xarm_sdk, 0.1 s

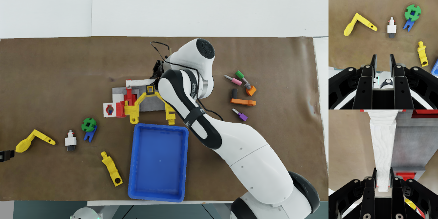R 681 55 74, -3 50 -86, -100 -6 0, 26. L 390 485 308, 0 0 -100, 8 -100 0, 25. Camera 459 2 858, 12 0 -99, -1 -100 0
right.set_servo_cartesian([680.7, 54.9, 74.4, 179.9, 30.3, -86.4])
right.set_gripper_position(250)
left.set_servo_cartesian([389.6, 484.8, 308.4, 179.8, 0.0, 4.8])
left.set_gripper_position(246)

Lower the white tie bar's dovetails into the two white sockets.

right.set_servo_cartesian([679.9, 53.1, 73.1, 180.0, 30.1, -86.3])
right.set_gripper_position(3)
left.set_servo_cartesian([389.6, 484.8, 308.5, 179.9, 0.0, 4.8])
left.set_gripper_position(251)
